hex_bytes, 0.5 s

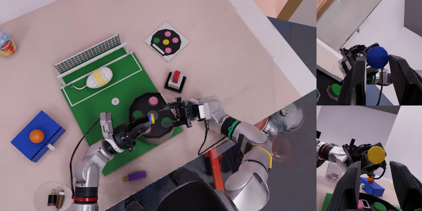R 15 735 214, -83 -44 -34, -17 -38 91, 36. L -29 723 200, 81 -33 48, 15 -68 -72, 26. Camera 915, 0 95 32, 100 0 0

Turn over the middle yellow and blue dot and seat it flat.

7F880F8718168147FA9028037FC7FF800800800FFF
